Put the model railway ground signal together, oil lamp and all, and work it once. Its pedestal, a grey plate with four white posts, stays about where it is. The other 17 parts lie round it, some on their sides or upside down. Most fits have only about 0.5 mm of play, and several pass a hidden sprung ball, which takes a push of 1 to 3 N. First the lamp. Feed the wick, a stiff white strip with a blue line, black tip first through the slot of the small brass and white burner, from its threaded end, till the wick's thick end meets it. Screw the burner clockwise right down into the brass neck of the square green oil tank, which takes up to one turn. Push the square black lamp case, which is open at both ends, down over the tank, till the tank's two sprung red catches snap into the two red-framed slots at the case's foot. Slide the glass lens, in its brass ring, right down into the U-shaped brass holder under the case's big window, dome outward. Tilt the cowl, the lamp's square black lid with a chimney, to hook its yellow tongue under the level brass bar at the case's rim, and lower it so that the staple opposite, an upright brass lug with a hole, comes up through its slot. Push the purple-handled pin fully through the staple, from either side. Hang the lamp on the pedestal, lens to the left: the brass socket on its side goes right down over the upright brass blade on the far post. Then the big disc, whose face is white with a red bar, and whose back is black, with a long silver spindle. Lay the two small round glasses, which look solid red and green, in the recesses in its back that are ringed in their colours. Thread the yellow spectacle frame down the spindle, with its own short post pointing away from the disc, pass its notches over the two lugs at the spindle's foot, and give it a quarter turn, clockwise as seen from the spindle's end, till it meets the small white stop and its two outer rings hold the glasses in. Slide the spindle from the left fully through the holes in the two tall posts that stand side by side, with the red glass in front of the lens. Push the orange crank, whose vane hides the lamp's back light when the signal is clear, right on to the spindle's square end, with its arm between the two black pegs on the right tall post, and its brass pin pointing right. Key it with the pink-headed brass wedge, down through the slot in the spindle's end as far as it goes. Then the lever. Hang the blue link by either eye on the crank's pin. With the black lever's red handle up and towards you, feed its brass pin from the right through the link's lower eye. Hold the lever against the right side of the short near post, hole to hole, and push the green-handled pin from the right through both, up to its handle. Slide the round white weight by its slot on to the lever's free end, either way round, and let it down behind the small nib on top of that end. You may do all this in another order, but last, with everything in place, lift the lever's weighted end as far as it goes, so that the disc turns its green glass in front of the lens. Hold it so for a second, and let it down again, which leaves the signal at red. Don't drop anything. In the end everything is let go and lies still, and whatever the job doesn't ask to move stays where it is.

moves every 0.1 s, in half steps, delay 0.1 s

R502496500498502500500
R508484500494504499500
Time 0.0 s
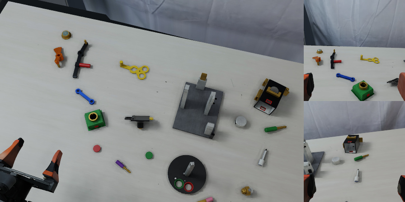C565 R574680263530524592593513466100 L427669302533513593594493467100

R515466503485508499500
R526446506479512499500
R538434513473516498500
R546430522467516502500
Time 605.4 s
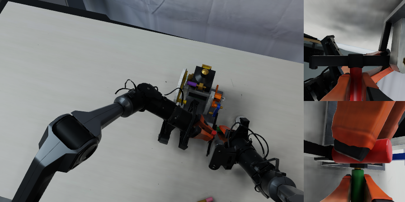C565 R556714326471558576521426564014 L541705311587534465528523593013

R483486508507494504500
R485486508507494502500
R494494501504498501514 L506500499501502504521
R503502495501500498513 L507502496500502508521
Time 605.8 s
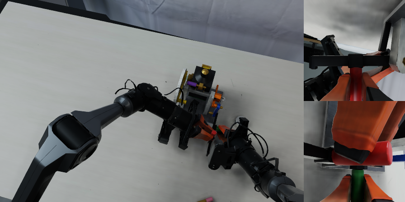C565 R555713326469556577521426563019 L542705311587534465528522593018

R509506494499502496507 L505504497499502506516
R515510492495504497500 L498512492498502507500
R516504482493504498500 L486520493497504505500
R520498472493506498500 L474524496495502505500
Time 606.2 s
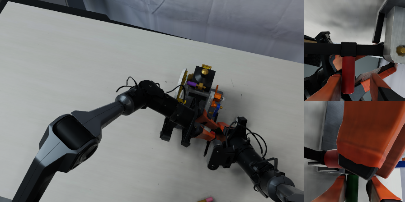C565 R554712326468555577519424562026 L543703313587536467527521594033

R527490460493506498500 L464532488497502505500
R532486453493506498500 L456540478495504505500
R543474448494506499500 L455528457
R547464447496506499500 L461512442
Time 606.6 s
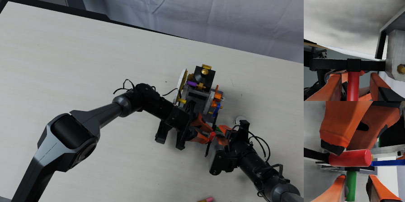C565 R556706320467554577518423561026 L536708309586538466528522594033

R544464487504502501500 L464478437
R538468528513498501500 L467452440
R532478540513498501500 L474452453
R530488548513500501500 L470444470502498501500
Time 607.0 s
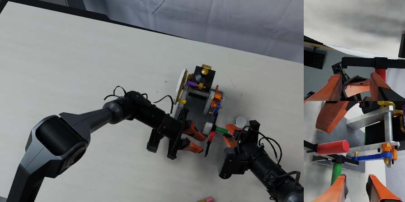C565 R557698324462546580517418555026 L532701302587537466528520594033

R529500551510500500500 L464440486505494505500
R527506551508502500500 L463442492506492507500
R517508553508502498500 L461456518513488511500
R507508554508502500500 L456472546520484514500
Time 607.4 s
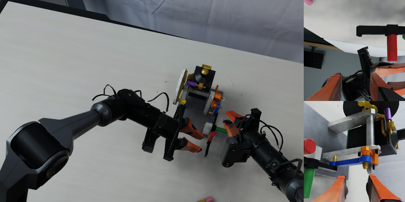C565 R557696332458539582516414549026 L529690302588539472524515596033

R507510546506504499500 L460490547518484514500
R510512526502506500500 L462496555520484514500
R519514512498508499500 L463494560521482511500
R524516505496510499500 L466496556519484510500
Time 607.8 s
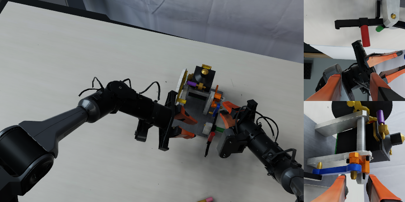C565 R555695337456535583515412545026 L524687312587547486514502599033

R524516505493510498500 L464488562521482509500
R524518505493510498500 L461484567523482511500
R523518503493510498500 L462484563521484511500
R523518501493508498500 L460482565521482511500
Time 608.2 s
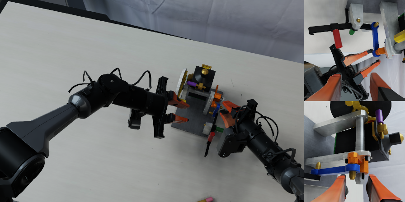C565 R556696338458535583516412545026 L519684325586551503504488599033

R516514500495506497500 L460480563521482509500
R510508500 L459480559521482509500
R508504500 L471488540514488507500
R506502501 L473490531512490505500
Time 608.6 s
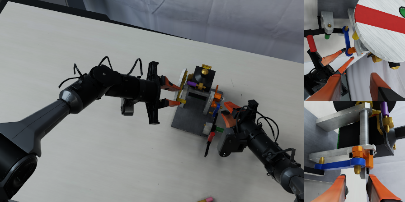C565 R557697338460537584516413547026 L515681334583553516496477597033

R504500499 L474492527510492506500
L474490527510492506500
L476492527510492506500
L478494522507492504500
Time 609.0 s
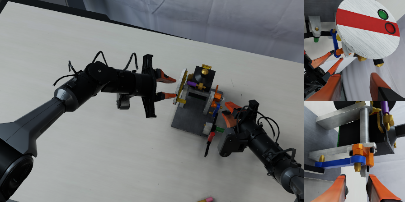C565 R557697338460537584516413547026 L512679338582553522493471596033

L481496517505494503500
L483496514505494503500
L483496514505494503500
L483496514505496505500
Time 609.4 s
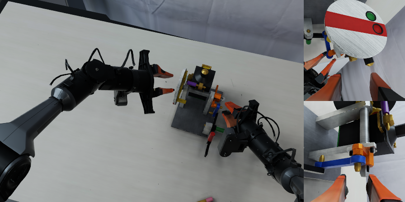C565 R557697338460537584516413547026 L511678340581553526490469595033

L484498512505496505500
L487500507
L490504502
L492504500
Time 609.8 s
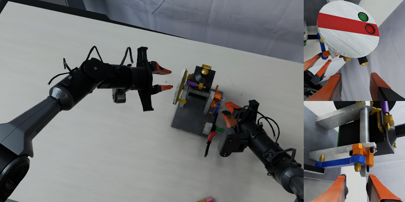C565 R557697338460537584516413547026 L510677342580553528489466594033

L492506500
L492506500
L494506499
L494506499
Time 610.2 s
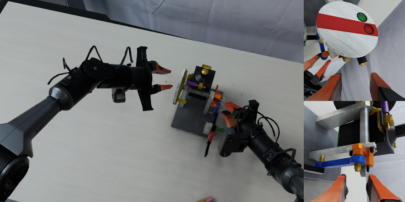C565 R557697338460537584516413547026 L510677342580553529489466593033

L496506499
L498504499
L500504498
hold
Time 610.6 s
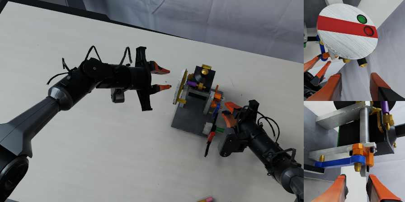C565 R557697338460537584516413547026 L509677342579554529489466593033

hold
hold
hold
R512500497500500500529
R521500493500498500529
